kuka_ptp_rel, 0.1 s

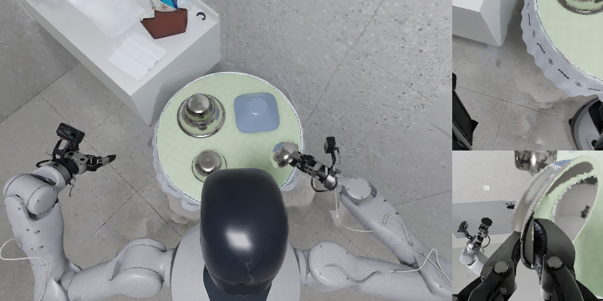R joints -2 12 -14 -127 70 -12 23, 370 -214 130, 61 77 -18, -9 -16 -98, 8. L joints 112 -30 -159 -118 -8 -19 -80, 355 434 264, 72 -33 -61, -42 -91 -1, 121. Camera 43 14 1142, 32 1 -95, 0 -100 -1

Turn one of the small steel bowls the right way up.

R: PTP_REL {A1 0.04, A2 -0.09, A3 0.10, A4 0.04, A5 -0.20, A6 0.02, A7 0.05}
R: GRIP(0.0)
